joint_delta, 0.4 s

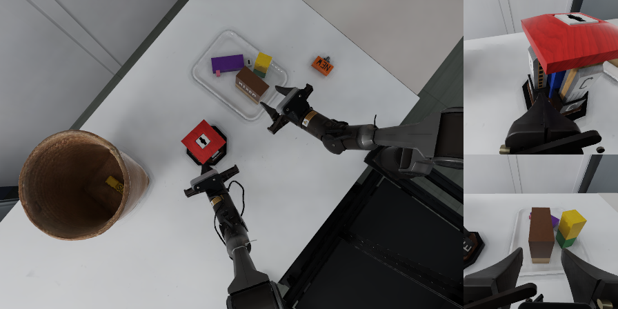R joints 32 99 -31 43 -39 -19, 388 -201 100, 86 -4 -50, -4 -100 0, 58. L joints -34 121 -47 -9 -43 -1, 427 64 48, 81 -37 -45, -42 -91 -1, 0. Camera 335 44 938, 5 -6 -100, -77 -64 0

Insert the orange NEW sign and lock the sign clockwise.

R500500500500500500499 L492512468429526535500
